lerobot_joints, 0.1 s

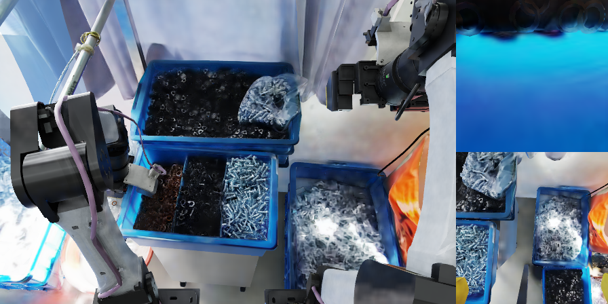R joints -13 76 98 -83 -5 -12, 272 -219 324, 48 -2 -88, 0 -100 2, 94. L joints 15 109 55 -35 -13 109, 280 288 -18, -4 22 -97, -100 5 6, 10. Camera -87 9 710, 55 0 -83, 0 -100 0
{"right_j1.pos": -12.9, "right_j2.pos": 76.3, "right_j3.pos": 98.2, "right_j4.pos": -83.4, "right_j5.pos": -5.1, "right_j6.pos": -12.2, "right_grip.pos": 100, "left_j1.pos": 15.4, "left_j2.pos": 108.8, "left_j3.pos": 54.6, "left_j4.pos": -34.8, "left_j5.pos": -13.4, "left_j6.pos": 109.1, "left_grip.pos": 11}

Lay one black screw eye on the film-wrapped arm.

{"right_j1.pos": -12.9, "right_j2.pos": 76.3, "right_j3.pos": 98.2, "right_j4.pos": -83.4, "right_j5.pos": -5.1, "right_j6.pos": -12.2, "right_grip.pos": 100, "left_j1.pos": 15.4, "left_j2.pos": 109.2, "left_j3.pos": 54.3, "left_j4.pos": -34.4, "left_j5.pos": -13.0, "left_j6.pos": 109.6, "left_grip.pos": 5}
